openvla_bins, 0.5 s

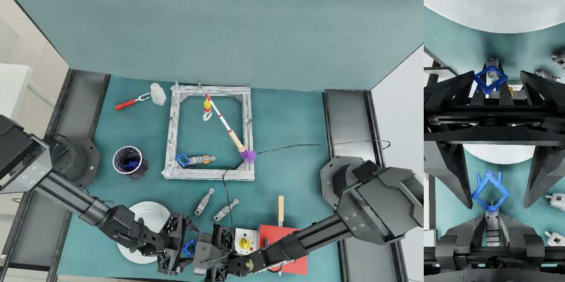R -32 329 716, -64 17 75, 16 -92 35, 20. L -59 307 696, 55 40 74, 17 -92 36, 71. Camera 802, 1 -36 -93

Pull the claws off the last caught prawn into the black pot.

128 129 128 128 128 128 18 128 128 128 128 128 127 128
